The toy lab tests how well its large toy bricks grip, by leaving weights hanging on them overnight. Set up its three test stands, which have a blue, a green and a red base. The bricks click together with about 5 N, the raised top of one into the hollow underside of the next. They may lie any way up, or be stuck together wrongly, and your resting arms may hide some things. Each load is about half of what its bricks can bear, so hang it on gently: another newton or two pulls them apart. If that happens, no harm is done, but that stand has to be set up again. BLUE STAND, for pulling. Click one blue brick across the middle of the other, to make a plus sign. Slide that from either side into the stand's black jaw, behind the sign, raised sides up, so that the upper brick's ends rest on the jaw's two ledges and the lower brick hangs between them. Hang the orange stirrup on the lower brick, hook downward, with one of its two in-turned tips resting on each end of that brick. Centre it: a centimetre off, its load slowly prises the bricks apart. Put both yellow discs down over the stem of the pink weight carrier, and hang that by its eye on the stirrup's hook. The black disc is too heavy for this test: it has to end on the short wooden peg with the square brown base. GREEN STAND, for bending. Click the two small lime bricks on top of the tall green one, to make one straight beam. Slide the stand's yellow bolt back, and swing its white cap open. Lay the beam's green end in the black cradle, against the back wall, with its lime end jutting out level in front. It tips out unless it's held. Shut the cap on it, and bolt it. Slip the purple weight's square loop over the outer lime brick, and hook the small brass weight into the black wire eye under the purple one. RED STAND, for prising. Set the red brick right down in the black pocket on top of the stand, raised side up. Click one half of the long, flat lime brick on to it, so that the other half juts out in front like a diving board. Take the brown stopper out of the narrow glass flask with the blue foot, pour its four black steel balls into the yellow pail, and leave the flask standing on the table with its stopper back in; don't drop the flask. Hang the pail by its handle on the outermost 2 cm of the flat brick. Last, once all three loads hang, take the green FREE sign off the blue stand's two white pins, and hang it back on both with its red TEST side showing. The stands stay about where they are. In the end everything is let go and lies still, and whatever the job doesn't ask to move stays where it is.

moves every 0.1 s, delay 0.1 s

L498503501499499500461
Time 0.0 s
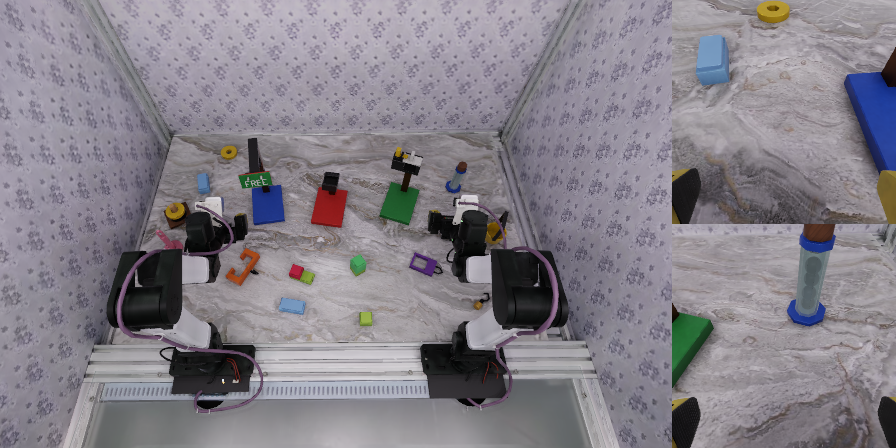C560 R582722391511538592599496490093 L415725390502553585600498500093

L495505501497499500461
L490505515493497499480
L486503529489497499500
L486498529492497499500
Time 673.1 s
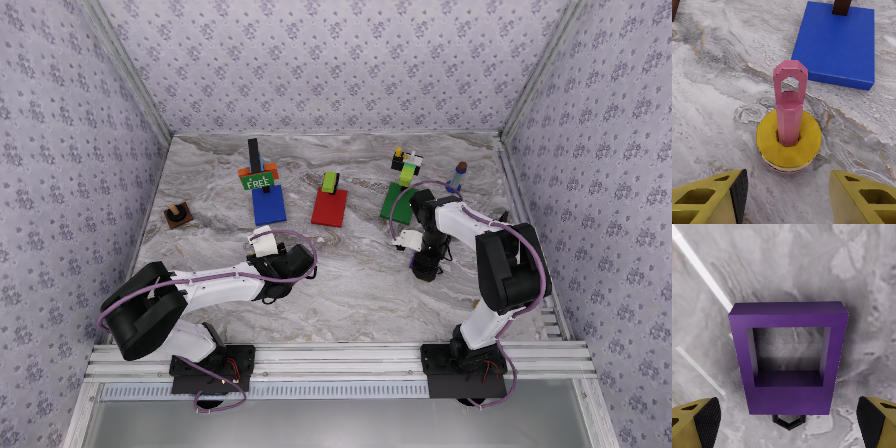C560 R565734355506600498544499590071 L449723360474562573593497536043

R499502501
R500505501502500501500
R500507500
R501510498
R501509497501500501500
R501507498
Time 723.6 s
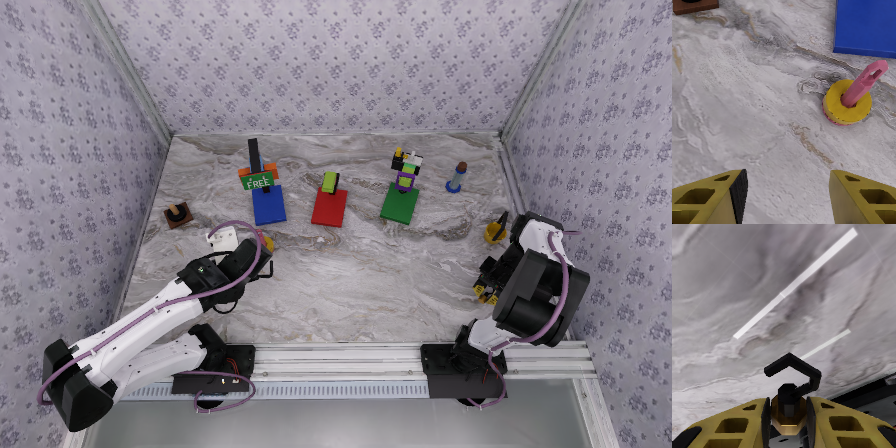C560 R590726328487597479573495432017 L432706343485580558596498527043

R497498489496490483490 L491491486487511497500
R499499490498489479490 L495489493489513495500
R502501492501489476490 L500486510494516494500
R505501495504490474490 L504482525499518493500
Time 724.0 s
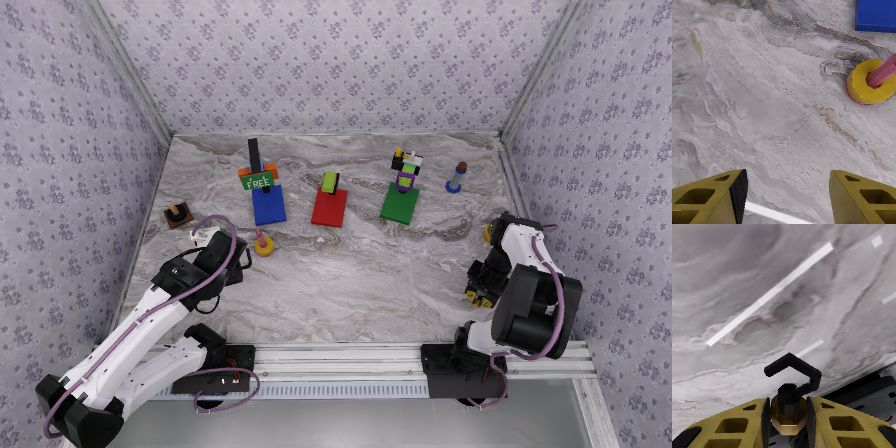C560 R586726325502597477580485442017 L427704340488586550597499524043

R508500500507491474490 L504477536505520494500
R509499503509491475490 L503470545510522494500
R512498504508495480490 L506474539510520495500
R512498507510495480490 L500471536512519499500
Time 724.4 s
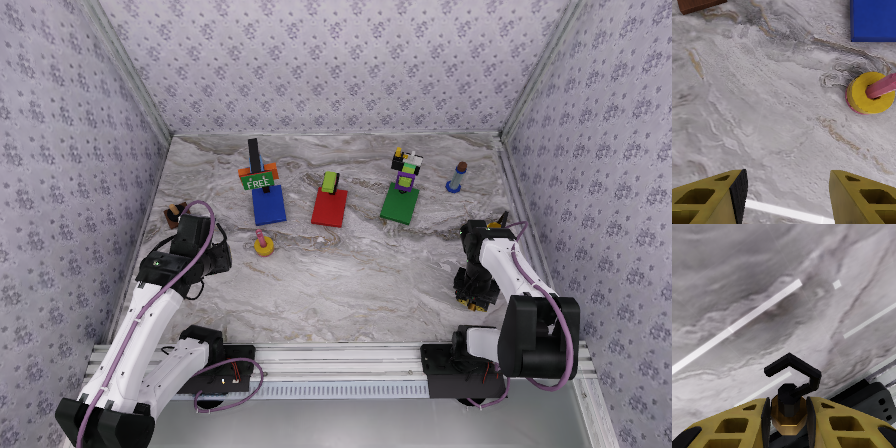C560 R584727323523596484584472453017 L422700346495587549599496517043

R511498509513495480490 L493467533515518502500
R509497509511495483490 L492469529514514502500
R508496515515495483490 L499473524513512501500
R507495521518494482490 L507479519510511499500
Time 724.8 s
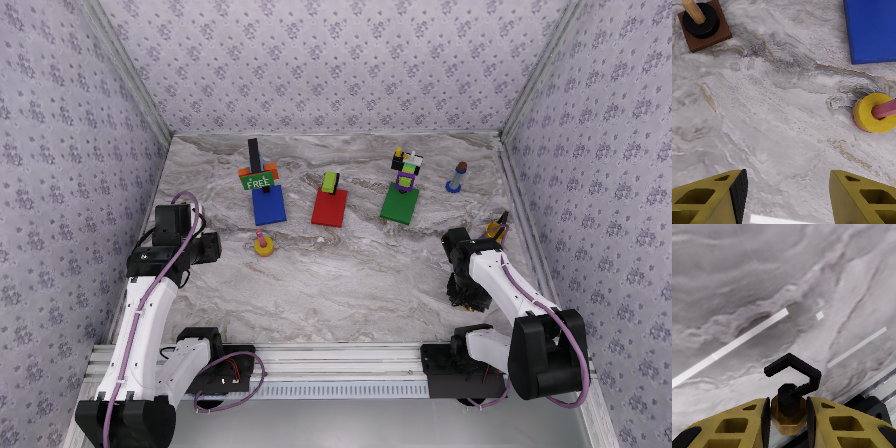C560 R584728324536593496583466457017 L417696352498585553600498508043

R503495527521491482490 L508483516508508498500
R500493533524491484490 L507483515508506498500
R496493540526492485490 L506483515508504498500
R492493544527492486490 L505483515508504498500
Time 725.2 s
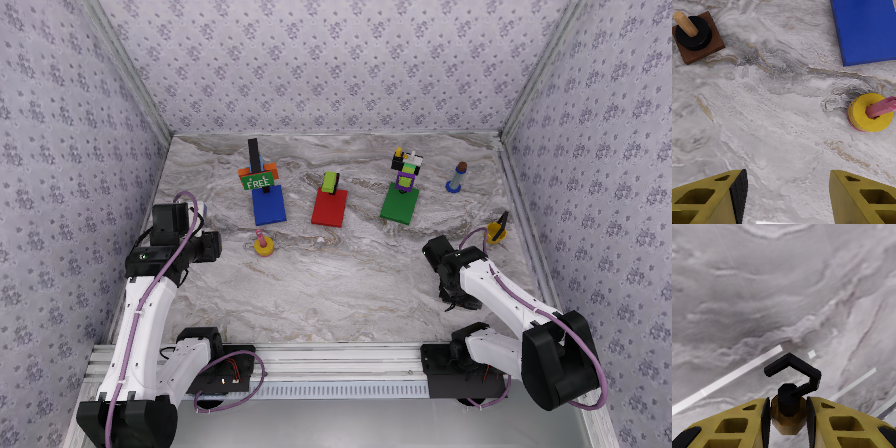C560 R581730330547587518585462463017 L418695353500584554600498502043

R490490546525495489490 L505484515508504498500
R489487545523497491490 L505484515508503498500
R488484544523498494490 L505484515508503498500
R484480545523498495490 L505484515508503498500
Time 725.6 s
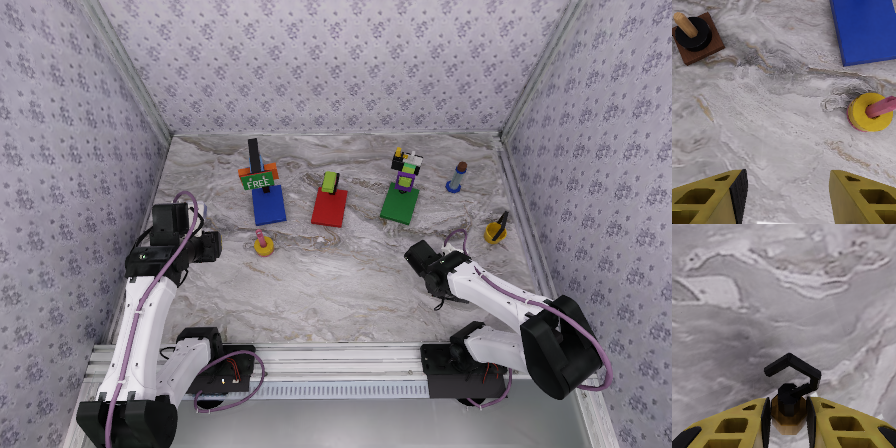C560 R576730339550579536585463463017 L418695353500584554600499502043

R478480549524497496490 L505484515508503498500
R474481553525496496490 L505484515508503498500
R479482545522498497490 L505484515508503498500
R476481545523498498490 L505484515508503498500
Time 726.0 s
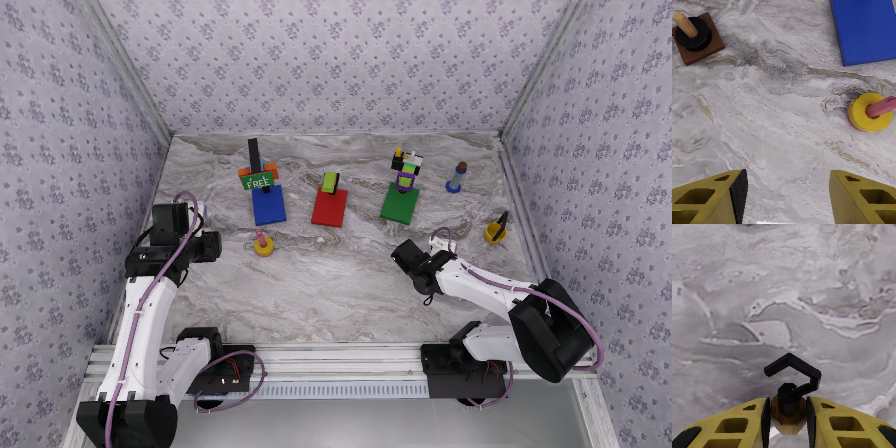C560 R569730348548573549587467464017 L418695353500584555600499502043

R471480547524498498490 L505486513507503498500
R474481543522498498490 L504490509505503498500
R470481543524498499490 L502495505503502499500
R467481543525498499490 L501497503
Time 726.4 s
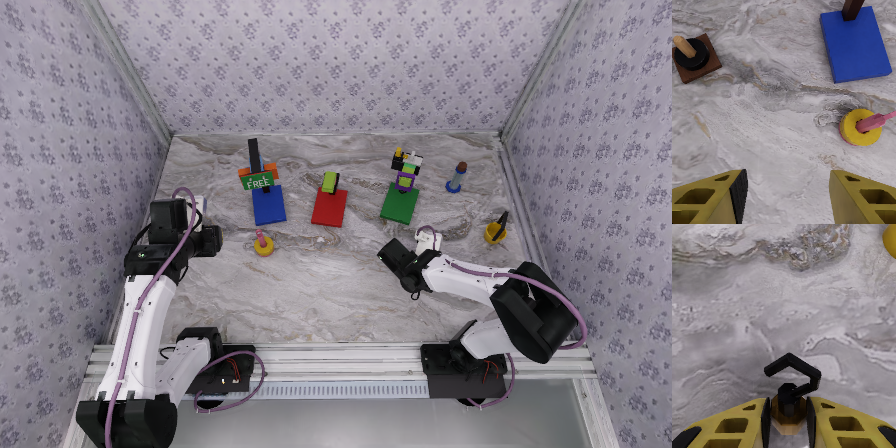C560 R562730355546566559589470465017 L419692356503581559600497499043

R471481539523499499490 L500498502
R468481538524500501490 L500498501
R465480538526500502490
R470481533523500501490
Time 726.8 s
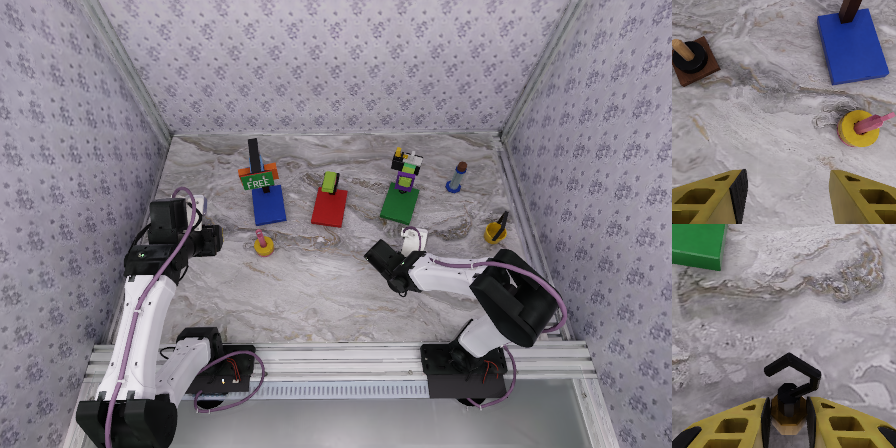C560 R553731362542558570591475466017 L419692356503581559600497499043

R466481531524500503490
R463481531525500504490
R455483529527500504490
R453484527528500506490
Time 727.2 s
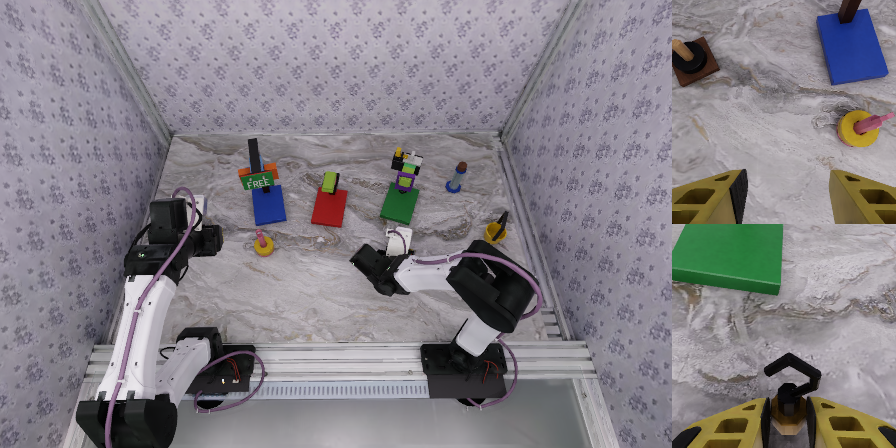C560 R542732367537549579593480468018 L419692356504580559600497499043

R458484523527501507490
R463484520526502507490
R477491515522504505490
R488497510518504503490
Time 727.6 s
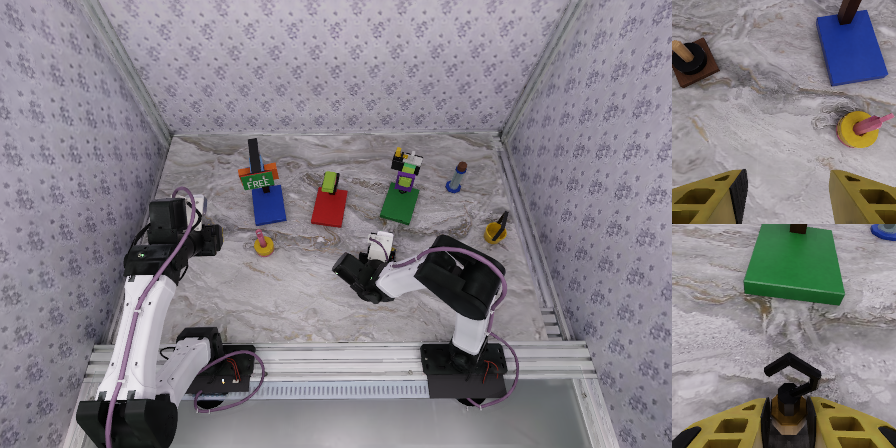C560 R531734370532537587595489470018 L419692357504580559600497499043

R497498508514505502490
R500499507512505501490
R503501506510505500490
R503500505509504499490
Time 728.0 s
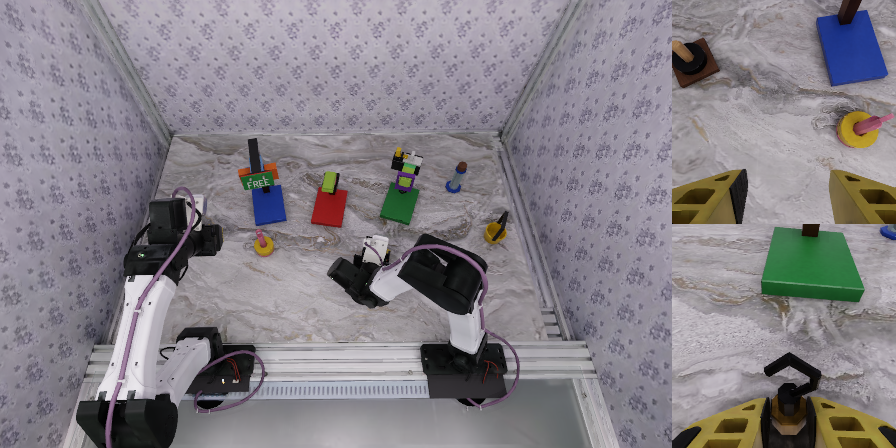C560 R529736371532532589595493468018 L419692357504580560600497499043

R504503504507503499490
R504507502505503498490
R504508502504502498490
R504508501502502497490
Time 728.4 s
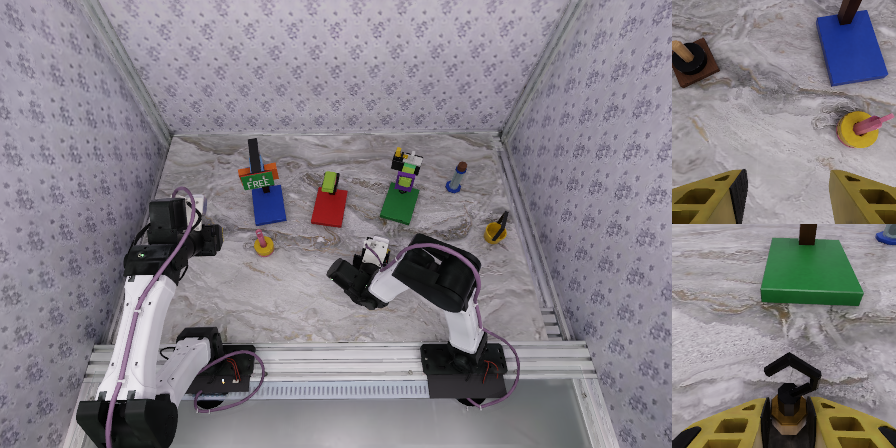C560 R529736372533528590594496467018 L419692357504580560600497499043

R504508501501501497490
R502506501499500498490
R499505502499500500490
R498504502498499502490
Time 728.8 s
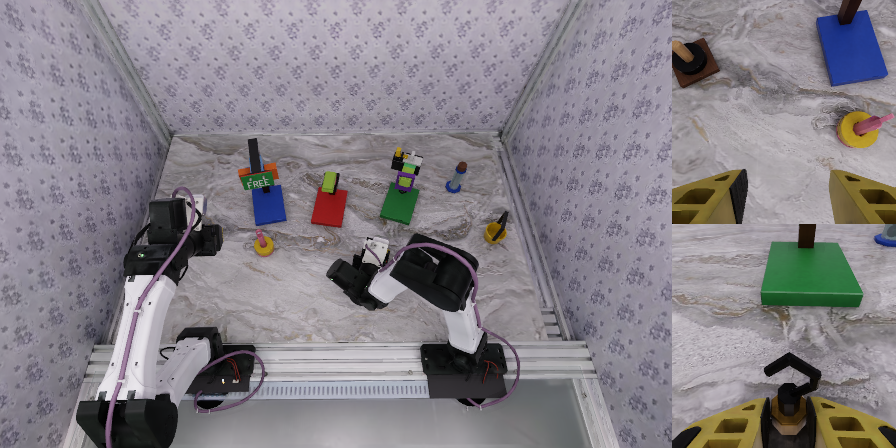C560 R529736372533527590594497466018 L419692357504580560600497499043

R498504502
R498504502
R498504502
R498503502
R498503502
R498503502
R498503502
R499503502
R498503502
R497503501
R498503501
R498503501
R498503501
R498503501
R498503501
R498503501
R498503501
R499503501
R499503501
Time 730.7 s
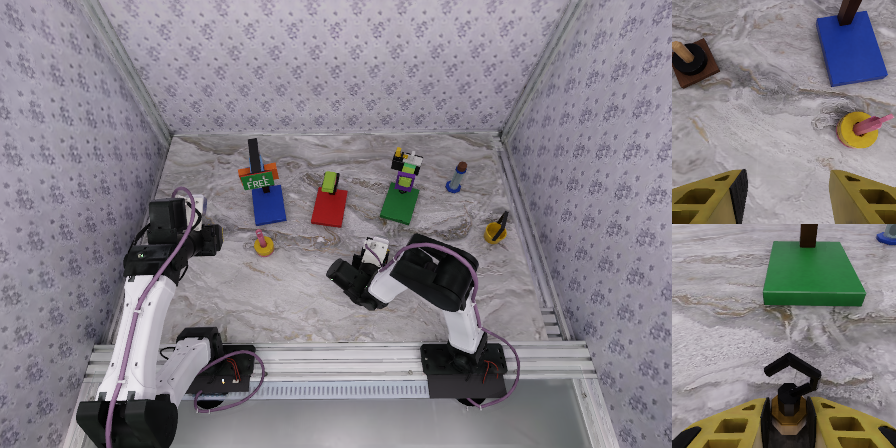C560 R529736372533528590594498467018 L419692357504580560600497499043

R501507499498500498526
R504511498498500496526
R505510498498500495518
R506511498498500495500
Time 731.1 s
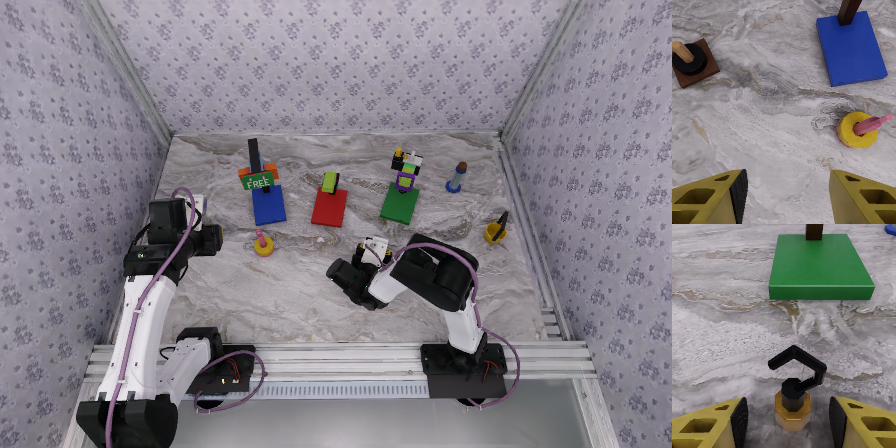C560 R527737372531530590595500468042 L419692357504580560600497499043

R506511498498501494500
R506511498498501494500
R505505499499501496500
R503500500500501498500
R503500500
R503500500
R500498502
R497496504499501497500
R495492499
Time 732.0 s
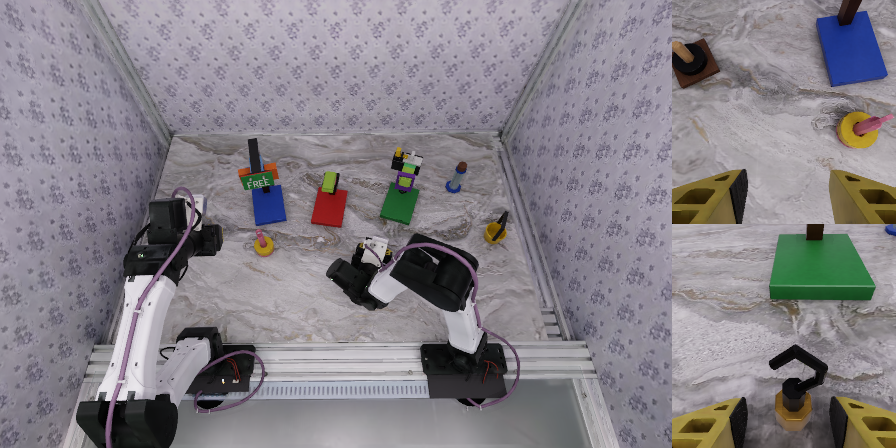C560 R527737373530530590595500468042 L419692357504580560600497499043

R494487495
R496486487501501497500
R495484481502501497500
R496482481503502497500
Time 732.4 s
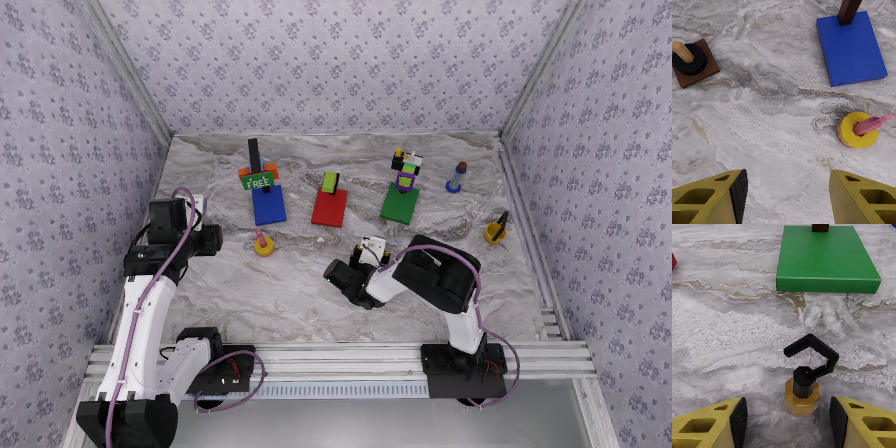C560 R525737369529534590595498470042 L419692357504580560600497499043

R497480484503503497500
R499485490501503498500
R499491495499502500500
R500488495498501499500
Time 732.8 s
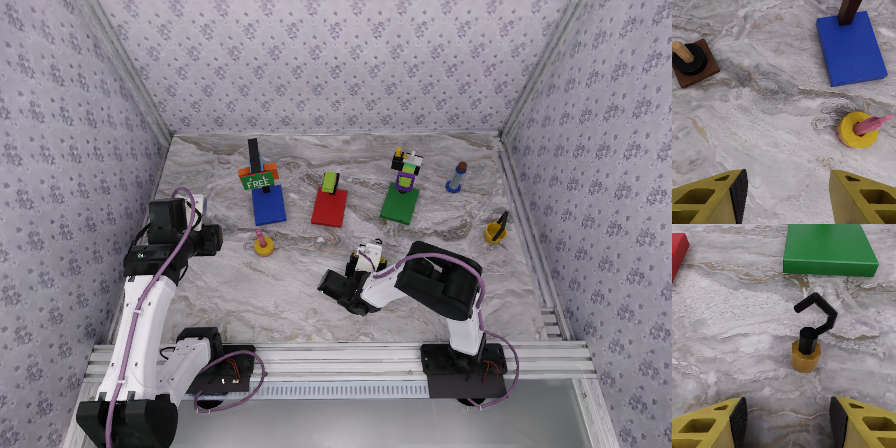C560 R523737364528538588596497471042 L419692357504580560600497499043

R500482493497500498500
R502476490493498495500
R504470488491497493500
R507468488490496491500
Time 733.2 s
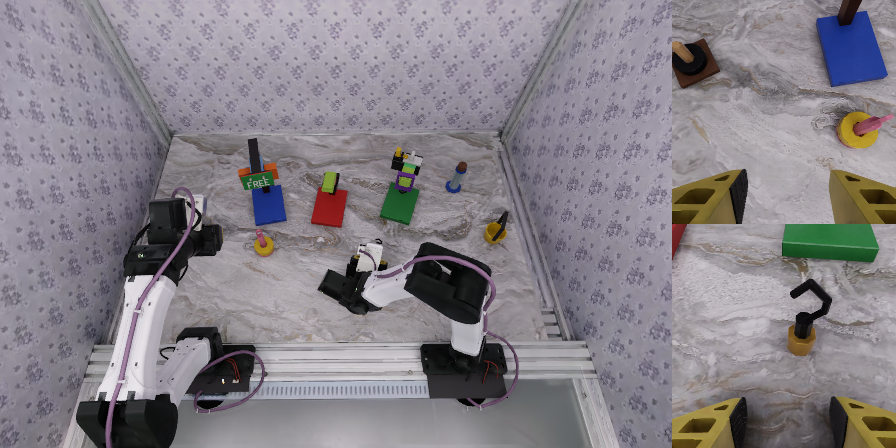C560 R523734361526548584596495473042 L419692357504580560600497499043

R510470487489494488500
R517473488488495487500
R522474489488496487500
R526474488486496488500
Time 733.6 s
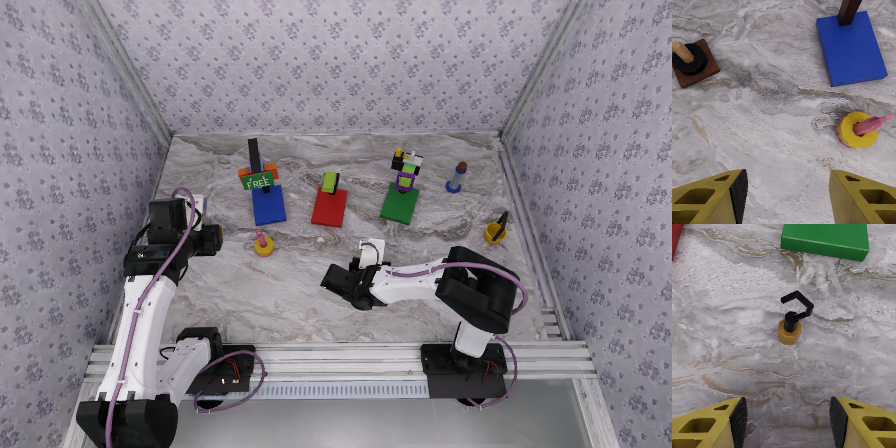C560 R525728356523559577597488480042 L419692357504580560600497499043

R529474486483495488500
R531478484480493488500
R530482483479492488500
R529489484481491489500
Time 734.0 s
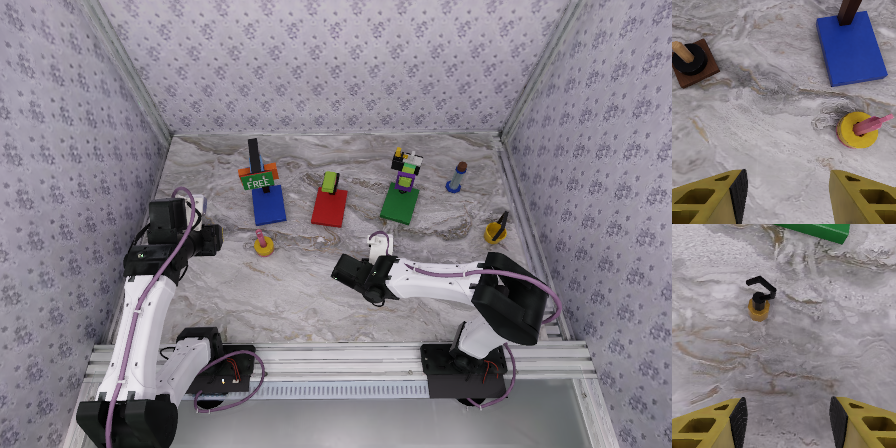C560 R532724350522573565597481488042 L419692357504580560600497499043

R526495486483492490500
R525498487485492491500
R525500487487492491500
R525501486485490493500
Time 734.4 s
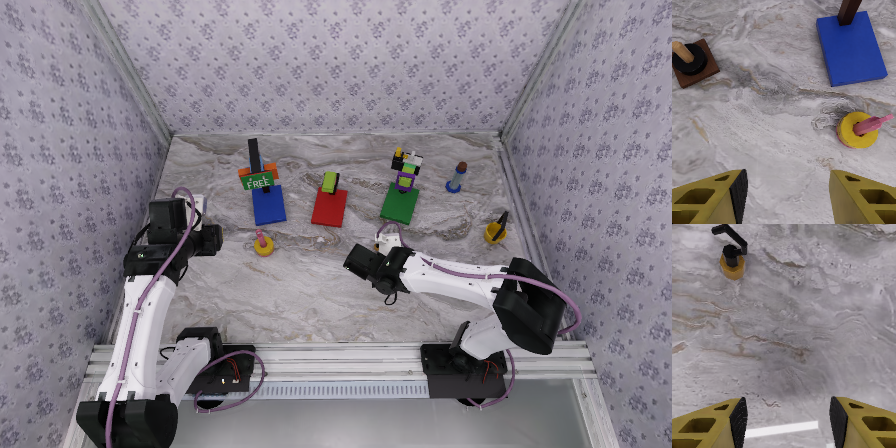C560 R536724346520582553597478497042 L419692357504580560600497499043

R526502485482488495500
R523502486480486499500
R519502485480483502500
R509501492488486502500
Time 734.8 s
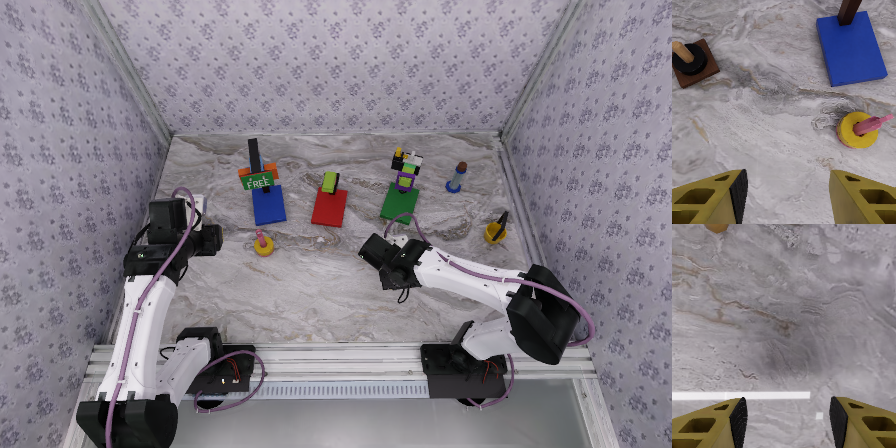C560 R542725342512592536598483511042 L419692357504580560600497499043

R501499499496489501500
R500500500496487504500
R503500500493485507500
R505498500493482511500
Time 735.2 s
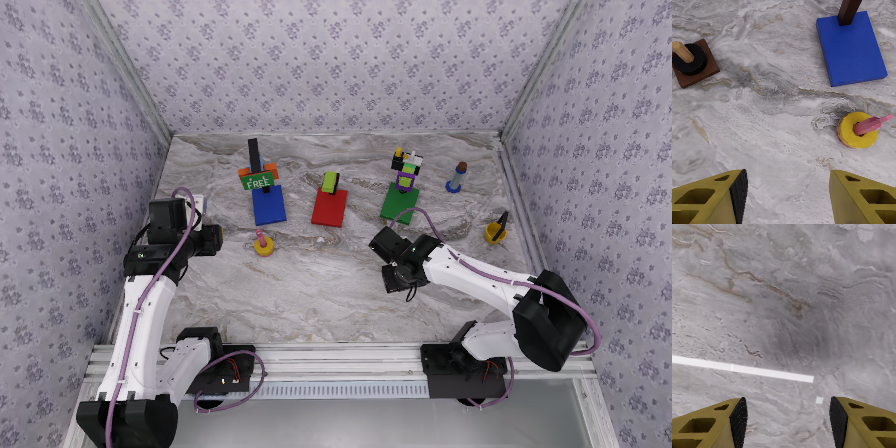C560 R542726340502596527597491523042 L419692357504580560600497499043

R501496501494480514500
R497494500497477516500
R494492502500476518500
R492490503504475520500
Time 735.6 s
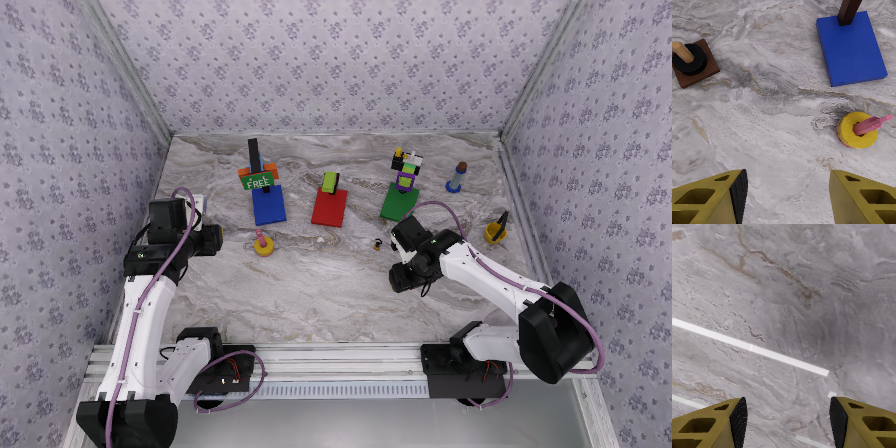C560 R544725339486597518593507535042 L419692357504580560600497499043

R491487505507476521500
R491485507510476521500
R490484509512476520500
R490484512515477520500
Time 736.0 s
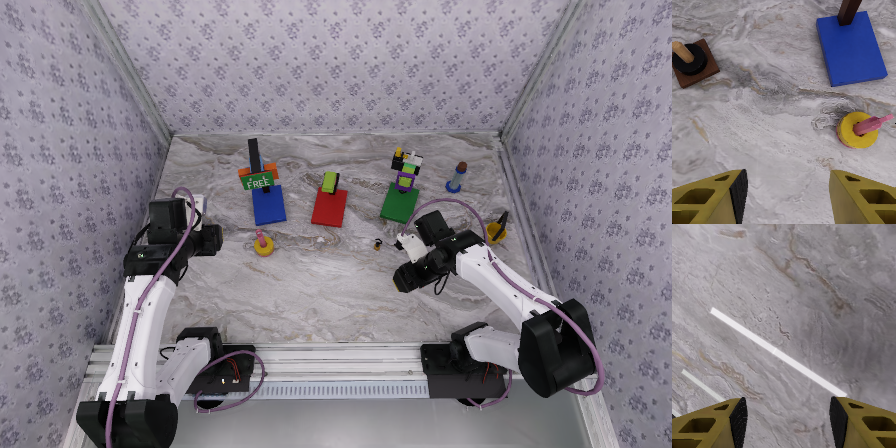C560 R543722339462591515582526551042 L419692357504580560600497499043

R491484514518478520500
R493490511514484514500
R494495508509488508500
R494496509509490506500
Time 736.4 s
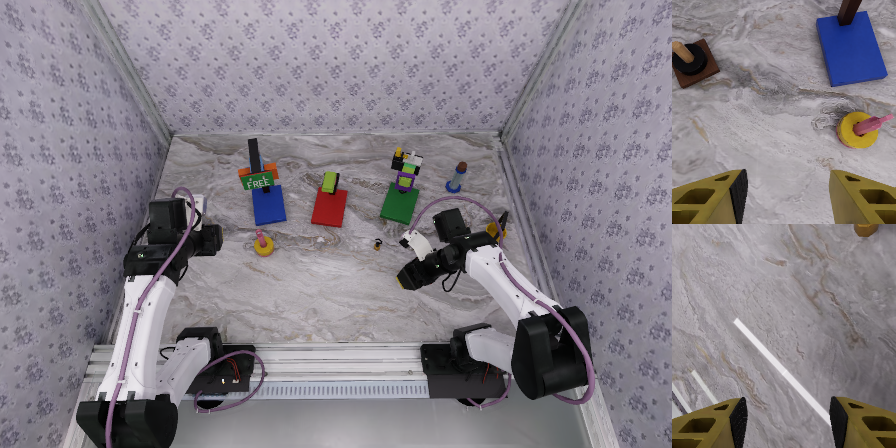C560 R541720341443581515567535566042 L419692357504580560600497499043

R497496511510492507500
R499496514511492508500
R499496514512492509500
R498496515513492509500
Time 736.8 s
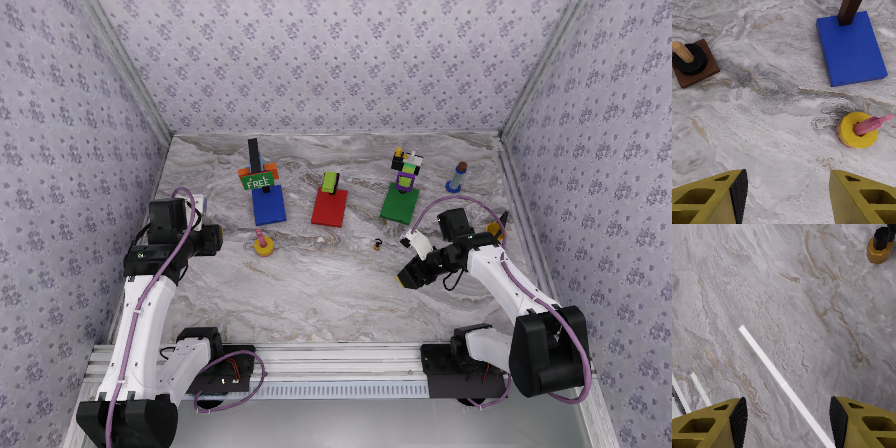C560 R541719343435575516560536572042 L419691357504580560600497499043

R498496516514492509500
R499496517514492509500
R499496518514492508500
R501497522518491511500
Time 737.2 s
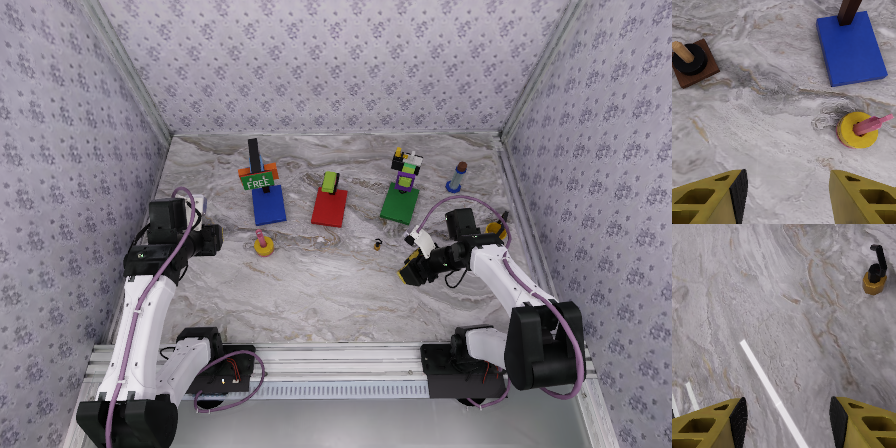C560 R541718346428566519552534578042 L419691357504580560600497499043

R502499527522490513500
R505504530524490514500
R504506532525490513500
R505508531526491513500
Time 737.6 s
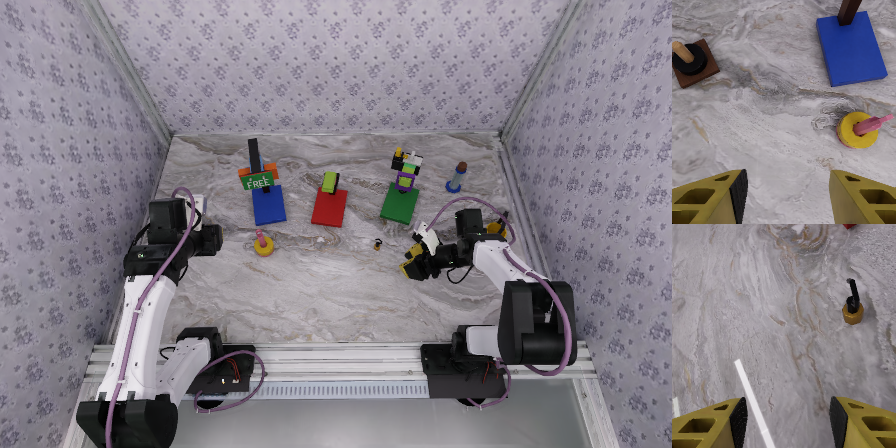C560 R542720352420555523545530584042 L419691357504580560600497499043

R506509530526492512500
R508511527527494511500
R508511525527494510500
R506505518522495507500
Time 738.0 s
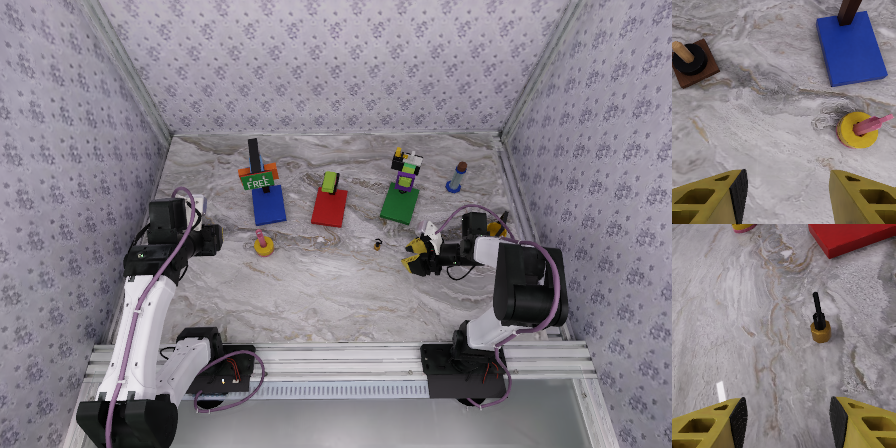C560 R545727360412538528537519591042 L419691357504580560600497499043

R503503516520496506500
R502504514518497505500
R498504509512497504500
R495500505508497502500
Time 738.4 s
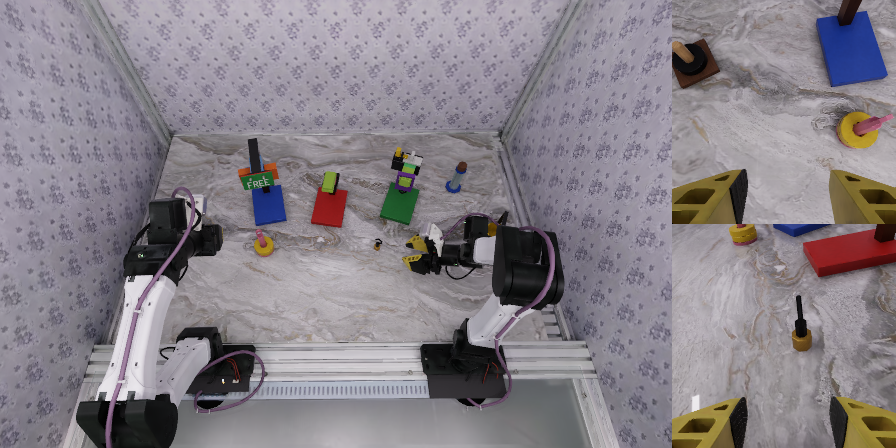C560 R545729363409528530534509594042 L419691357504580560600497499043

R496496504506498501500
R495499504505498501500
R494502503504498501500
R493504503503498501500
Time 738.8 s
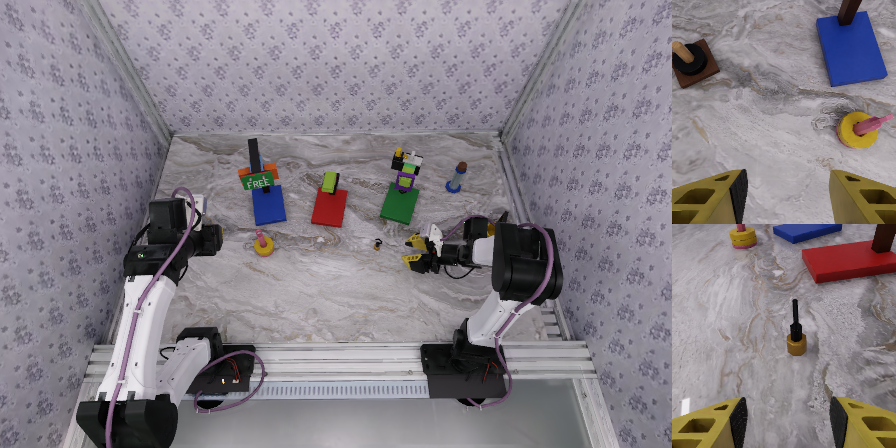C560 R544728364408526530532505594042 L419691357504580560600497499043

R497506505502500498500
R501507506502502496500
R503506507502503494500
R503507506501502495500
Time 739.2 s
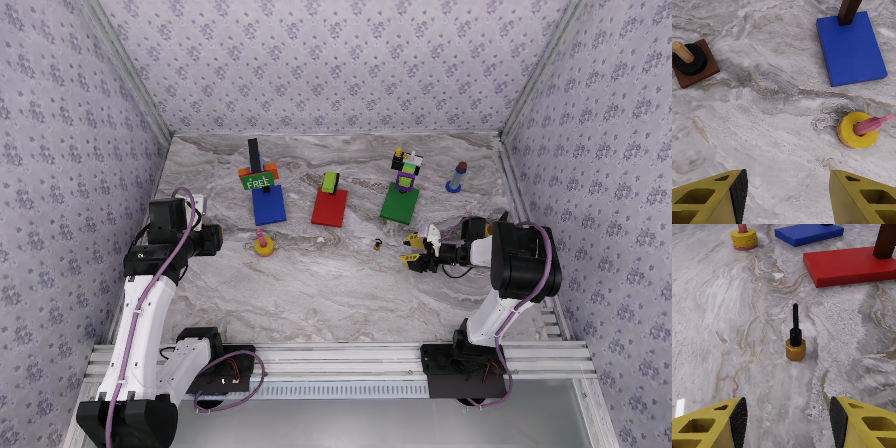C560 R543729365408525530532502595042 L419691357504580560600497499043

R502506506501502495500
R502505505501502496500
R502505505501502496500
R502505505501501496500
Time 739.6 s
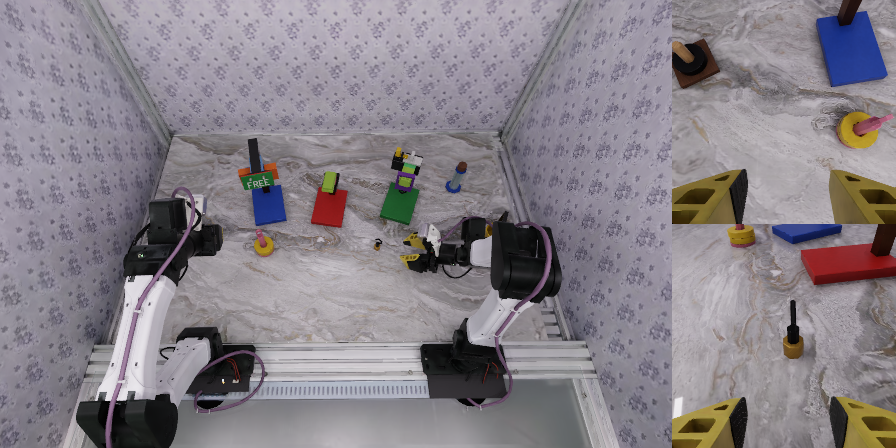C560 R544729365409526531532502595042 L419691357504580560600497499043

R502505504501501496500
R502505504501501496500
R502505504500501496500
R502505504500501496500
R502505504500502496500
R502505504500501496500
R502505504501501496500
R502505504501501496500
R501505504500501496500
R501505504500501496500
R502505504500501496500
R502505504501501496500
R501505504501501496500
R502505504500501496500
R502505504500501496500
R501505504501501496500
R502505504500501496500
R502505504500501496500
R501505504501501496500
R501505504500501496500
R499506505500501496500
R496506506501501496500
R494507507501502496500
R493508507501502497500
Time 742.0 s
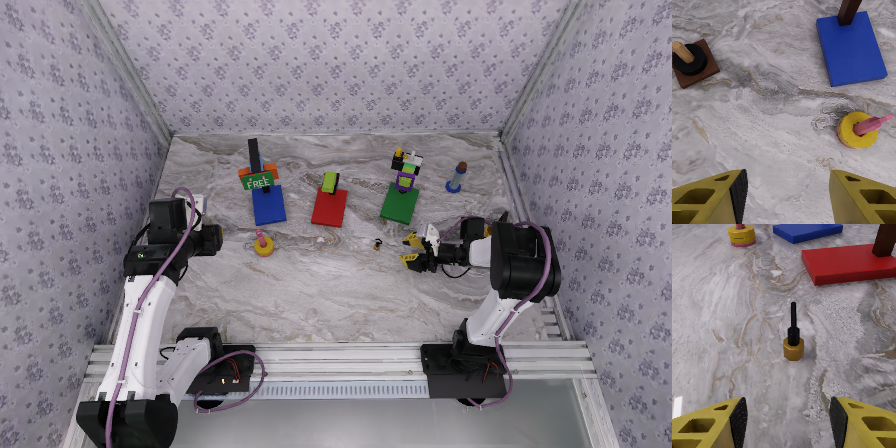C560 R542729365408527530532501595042 L419691357504580560600497499043

R497508507500503497500
R500507508500503497500
R502507507500503496500
R501507506500502496500
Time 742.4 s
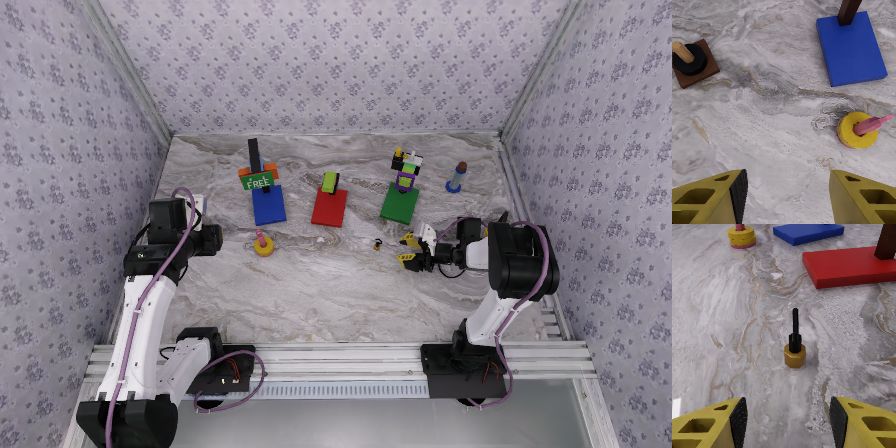C560 R541729366409526531532501595042 L419691357504580560600497499043

R501508505500502496500
R501507505500502496500
R501507505500502497500
R501507504500502497500
R501507504500502497500
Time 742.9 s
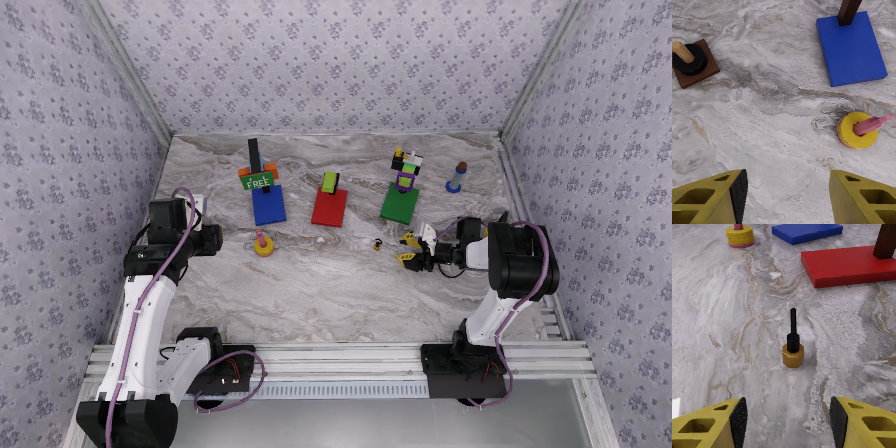C560 R541729366409526531532501595042 L419691357504580560600497499043

R501507504500502497500
R501507504500501496500
R501507504500501496500
R501508504500501496500
